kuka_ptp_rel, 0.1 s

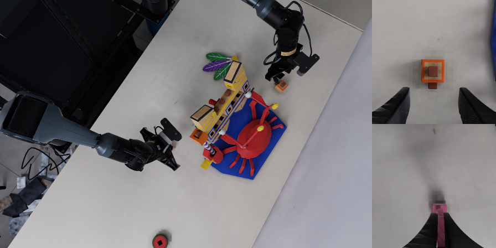R joints 20 108 -63 28 43 -77, 339 -131 82, 11 34 -93, 97 -25 2, 4. L joints 0 129 -112 -9 57 17, 536 295 88, 33 -8 -94, -21 -98 0, 51. Camera 453 -195 964, -12 18 -98, 84 55 0

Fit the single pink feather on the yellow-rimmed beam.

R: PTP_REL {A1 -0.10, A2 -0.49, A3 -1.04, A4 -0.63, A5 1.31, A6 0.85}
R: GRIP(0.0)
L: GRIP(51.9)
